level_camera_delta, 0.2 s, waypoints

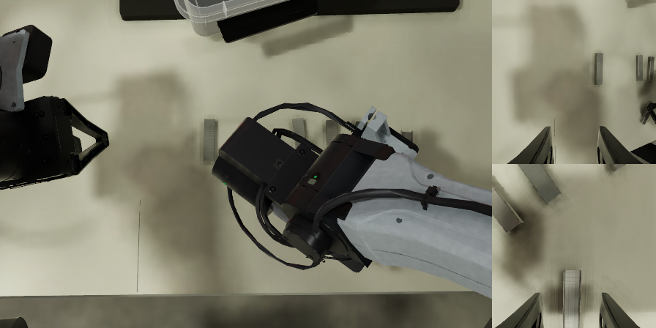R 111 684 163, 21 95 25, 80 -2 -60, 39. L -145 593 209, 48 81 33, 86 -51 2, 32. Camera 713, 2 95 30, 100 -2 0

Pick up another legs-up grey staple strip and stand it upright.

R504506501501501498501 L500500500500500500499
